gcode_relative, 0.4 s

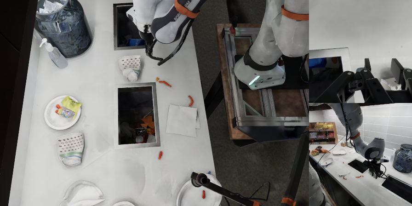R 450 -76 59, -3 1 -100, 1 100 1, 39. Camera 431 499 904, 0 -36 -93, -100 0 0

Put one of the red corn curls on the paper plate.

G91 G1 X-16.4 Y34.7 Z1.7 A-0.2 B-0.4 C-10.1 S37.9
